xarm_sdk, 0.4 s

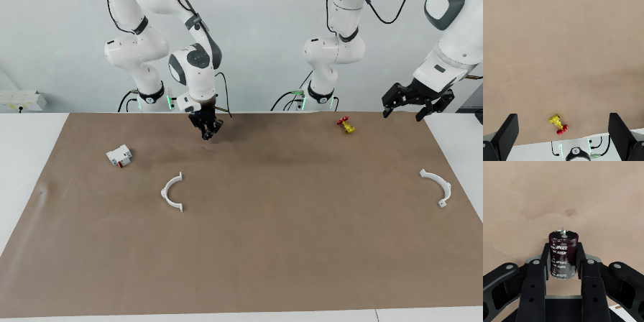R 314 -126 59, 0 0 -100, -41 -91 0, 30. L 525 431 358, -9 -4 -100, -12 -99 5, 88. Camera 1036 -32 885, -58 4 -82, 3 100 2
right.set_servo_cartesian([313.7, -125.7, 59.2, 179.9, -0.1, -23.9])
right.set_gripper_position(288)
left.set_servo_cartesian([524.6, 431.0, 358.0, 177.3, 4.9, -7.3])
left.set_gripper_position(850)

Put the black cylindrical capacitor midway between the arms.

right.set_servo_cartesian([313.4, -124.0, 59.8, 180.1, 0.0, -23.4])
right.set_gripper_position(0)
